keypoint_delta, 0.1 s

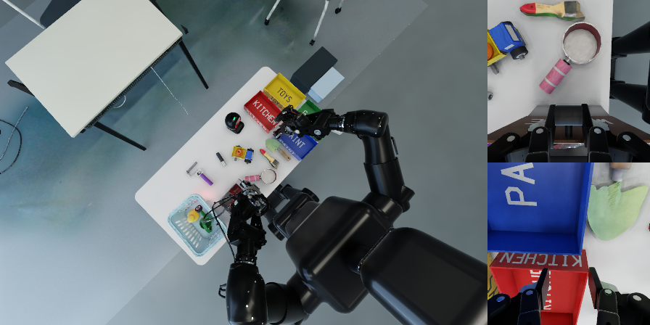R 196 948 282, -21 96 21, -68 1 -73, 46. L 54 812 -44, 18 96 20, 73 0 -68, 29. Camera 1047, 0 100 10, 100 0 0

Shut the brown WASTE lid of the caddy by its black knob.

R478500469514506491510505482 L500500500479500520521500480
